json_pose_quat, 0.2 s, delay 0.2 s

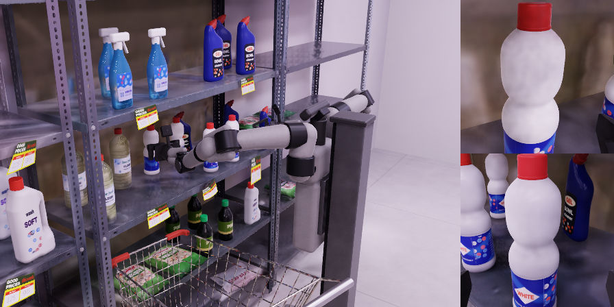R 448 -285 150, 78 62 -1, 62 -78 -1, 89. L 662 146 151, 89 -45 0, -45 -89 0, 89. Base. Camera -610 1555 802, 51 -79 -34, -84 -55 0
{"right": {"position": [0.448, -0.285, 0.150], "rotation": [0.234, -0.671, -0.232, -0.664], "gripper": 0.089}, "left": {"position": [0.662, 0.146, 0.151], "rotation": [0.164, 0.687, -0.166, 0.688], "gripper": 0.089}, "base": [0.000, 0.000, 0.000]}

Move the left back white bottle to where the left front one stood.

{"right": {"rotation": [0.234, -0.671, -0.231, -0.664], "gripper": 0.090}, "left": {"position": [0.712, 0.128, 0.155], "rotation": [0.153, 0.687, -0.158, 0.693], "gripper": 0.090}}
